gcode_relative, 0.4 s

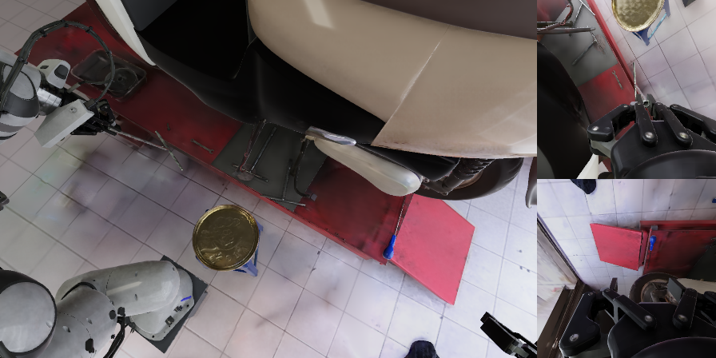R 352 -394 729, 48 0 -88, 2 100 1, 89. L 308 645 684, 28 -16 -95, -82 48 -32, 15. Camera 179 47 1296, 34 20 -92, 52 -86 0

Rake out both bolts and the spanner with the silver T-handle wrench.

T2 G91 G1 X-12.5 Y-105.1 Z-11.4 A3.1 B10.2 C-21.8 S0.0
